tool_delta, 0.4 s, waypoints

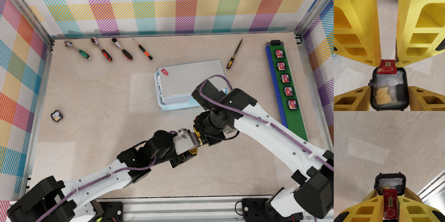R 96 758 198, -27 96 -12, 39 -1 -92, 13. L 67 787 184, 78 52 35, 41 -1 -91, 37. Camera 902, -2 93 36, 100 2 0

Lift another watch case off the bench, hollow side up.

R500500518501500498487 L500500500500500500463
